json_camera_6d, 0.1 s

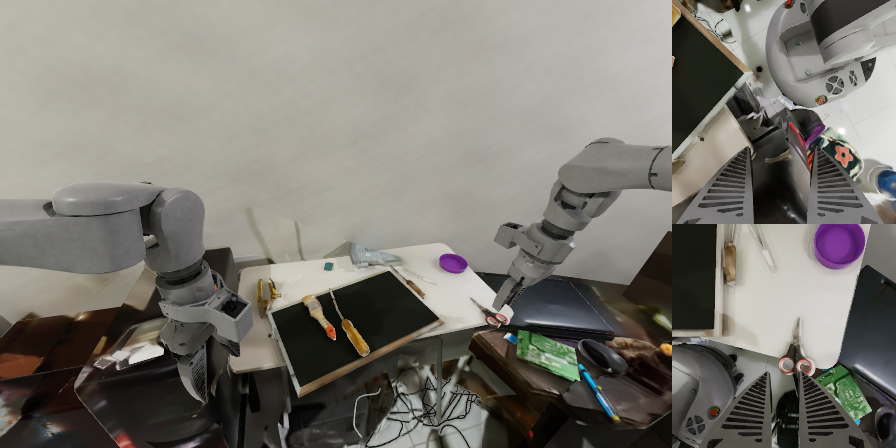R 438 206 709, -8 80 59, 89 -22 41, 36. L -219 276 506, -1 87 50, -33 47 -82, 80. Base. Camera 615, 1 -87 -50
{"right": {"position": [0.438, 0.206, 0.709], "rotation": [-0.454, -0.558, 0.695, 0.888, -0.216, 0.407], "gripper": 0.036}, "left": {"position": [-0.219, 0.276, 0.506], "rotation": [0.942, 0.172, -0.287, -0.335, 0.467, -0.819], "gripper": 0.080}, "base": [0.000, 0.000, 0.000]}

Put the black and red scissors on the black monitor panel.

{"right": {"position": [0.459, 0.209, 0.718], "rotation": [-0.452, -0.563, 0.692, 0.889, -0.218, 0.404], "gripper": 0.038}, "left": {"position": [-0.219, 0.276, 0.506], "rotation": [0.942, 0.173, -0.289, -0.336, 0.466, -0.819], "gripper": 0.082}, "base": [0.000, 0.000, 0.000]}
